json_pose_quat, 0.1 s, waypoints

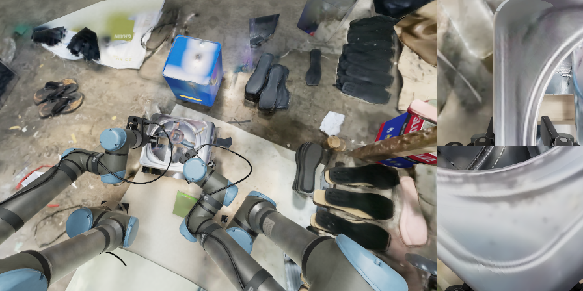R 259 -127 80, 8 6 -99, 66 -75 0, 77. L 397 140 100, 29 -1 -96, -7 -100 -1, 46. Camera 190 -261 980, 22 8 -97, 11 -99 -5
{"right": {"position": [0.259, -0.127, 0.080], "rotation": [0.017, -0.935, -0.350, -0.047], "gripper": 0.077}, "left": {"position": [0.397, 0.140, 0.100], "rotation": [0.002, 0.989, -0.033, 0.147], "gripper": 0.046}}

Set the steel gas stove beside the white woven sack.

{"right": {"position": [0.255, -0.132, 0.086], "rotation": [0.016, -0.935, -0.350, -0.050], "gripper": 0.058}, "left": {"position": [0.400, 0.140, 0.105], "rotation": [0.005, 0.988, -0.035, 0.148], "gripper": 0.023}}
